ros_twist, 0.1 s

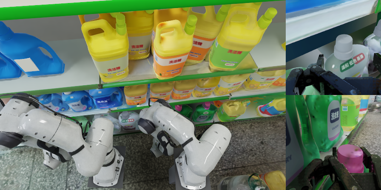R 275 -311 -275, 56 -81 -17, -82 -57 0, 46. L 227 444 -60, 85 -40 -35, -43 -90 -1, 87. Camera -183 47 1138, 49 1 -87, 3 -100 1

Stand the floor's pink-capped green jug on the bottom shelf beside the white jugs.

right_twist: {linear: {x: -0.004, y: -0.004, z: 0.000}, angular: {x: -0.01, y: -0.04, z: -0.58}}
right_gripper: {position: 0.006}
left_twist: {linear: {x: 0.000, y: 0.000, z: 0.000}, angular: {x: 0.00, y: 0.00, z: 0.00}}
left_gripper: {position: 0.088}
